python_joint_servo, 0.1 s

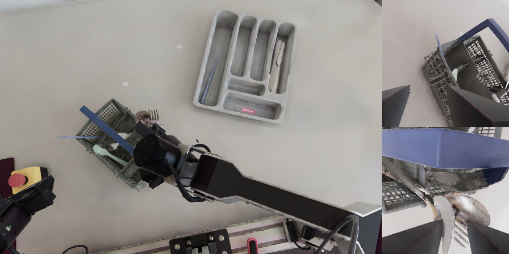R joints 58 98 72 -21 20 -83, 302 58 193, 64 34 -69, 47 54 70, 24. L joints 25 49 48 -56 26 0, 229 308 219, 64 -18 -75, 15 -92 35, 39. Camera 147 -1 762, 26 -5 -96, -19 -98 0
right.servo_j([1.011, 1.702, 1.264, -0.375, 0.345, -1.450])
right.gripper.move(0.024)
left.servo_j([0.431, 0.854, 0.836, -0.973, 0.449, -0.009])
left.gripper.move(0.039)

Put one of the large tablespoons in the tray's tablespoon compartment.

right.servo_j([0.990, 1.723, 1.259, -0.343, 0.337, -1.455])
right.gripper.move(0.025)
left.gripper.move(0.040)
